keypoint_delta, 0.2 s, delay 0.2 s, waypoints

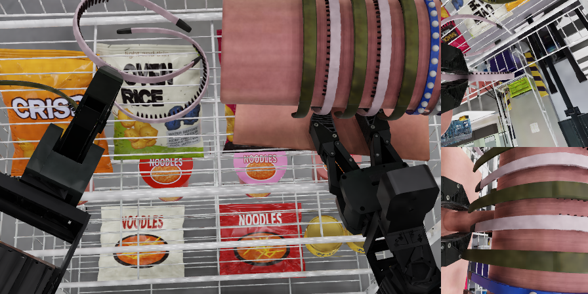R 145 740 362, -20 18 96, 98 0 21, 26. L -118 632 336, 24 34 91, 41 -89 22, 6. Camera 772, 0 93 37, 100 0 0

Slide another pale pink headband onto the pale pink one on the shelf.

R501501500524500505474500494 L503545501490493503503484505
